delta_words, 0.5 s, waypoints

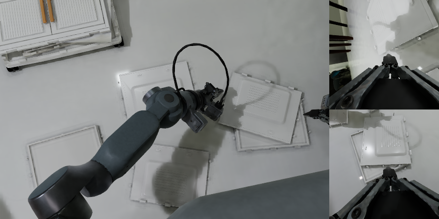R 441 1128 291, -53 83 16, 29 0 96, 0. L 182 1130 370, 62 67 40, -47 73 -50, 0. Camera 1182, 0 96 26, 100 0 0

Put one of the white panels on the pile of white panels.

R down 1 tipaway 0 L left 3 down 1 tipaway 0
